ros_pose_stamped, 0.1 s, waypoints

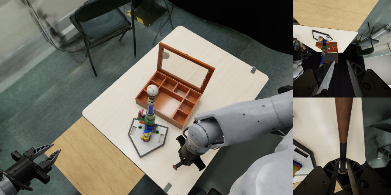R 158 -223 68, -11 23 -97, -99 -5 10, 14. L 382 160 246, 41 -76 -50, 88 48 -1, 31. Camera 91 -19 902, 41 -23 -88, -48 -88 0
right_pose: {position: {x: 0.1583, y: -0.2227, z: 0.0684}, orientation: {x: -0.716, y: 0.686, z: 0.120, w: 0.045}}
right_gripper: {position: 0.0141}
left_pose: {position: {x: 0.3823, y: 0.1600, z: 0.2456}, orientation: {x: 0.441, y: 0.745, z: -0.260, w: 0.429}}
left_gripper: {position: 0.0312}

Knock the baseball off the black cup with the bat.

right_pose: {position: {x: 0.1695, y: -0.2249, z: 0.0812}, orientation: {x: -0.691, y: 0.712, z: 0.121, w: 0.043}}
right_gripper: {position: 0.0000}
left_pose: {position: {x: 0.3821, y: 0.1599, z: 0.2457}, orientation: {x: 0.440, y: 0.745, z: -0.259, w: 0.430}}
left_gripper: {position: 0.0322}
